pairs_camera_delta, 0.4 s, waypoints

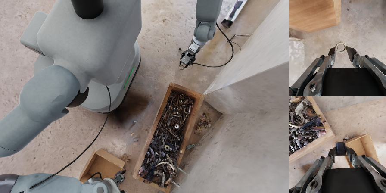R -135 456 803, 16 31 94, -76 65 -9, 34. L 261 -209 1009, -16 41 90, -80 -58 13, 34. Camera 1121, 0 -15 -99

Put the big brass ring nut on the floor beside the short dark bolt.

R: position x=-101 y=+44 z=+43 rotation rx=-1.3 ry=+3.0 rz=+9.0 grip=-15 | L: position x=+1 y=-90 z=+65 rotation rx=-3.5 ry=-2.6 rz=+0.0 grip=-15
